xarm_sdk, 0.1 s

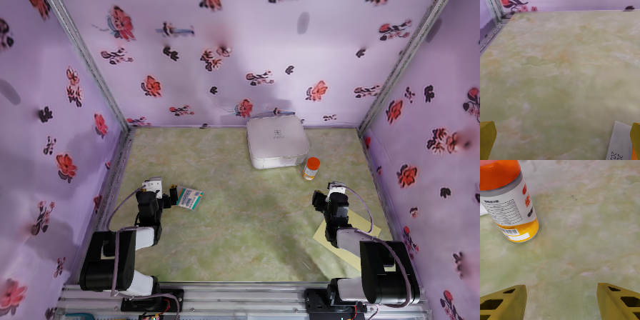R 367 -328 62, 84 -14 -52, -19 -98 -5, 50. L 387 337 75, 91 13 -40, 11 -99 -6, 93. Camera -83 17 985, 55 0 -83, 0 -100 0
right.set_servo_cartesian([367.1, -327.9, 61.9, -174.3, -58.7, -16.1])
right.set_gripper_position(453)
left.set_servo_cartesian([386.6, 336.6, 75.0, -171.1, -65.9, -1.6])
left.set_gripper_position(850)

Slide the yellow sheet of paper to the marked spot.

right.set_servo_cartesian([344.5, -331.8, 65.1, -174.2, -48.7, -26.2])
right.set_gripper_position(413)
